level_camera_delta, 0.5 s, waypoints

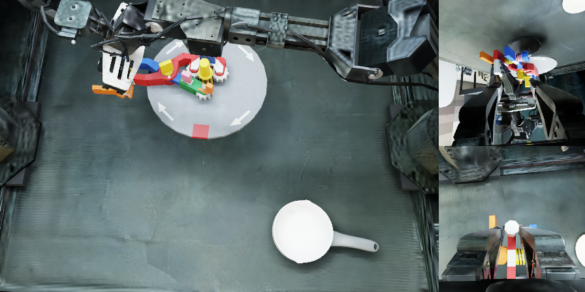R -213 622 369, -59 80 10, 13 -2 99, 17. L -270 556 450, 57 73 -37, 55 0 84, 38. Camera 776, 0 95 33, 100 0 0

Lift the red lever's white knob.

R521497582498516502483 L500500500500500500499
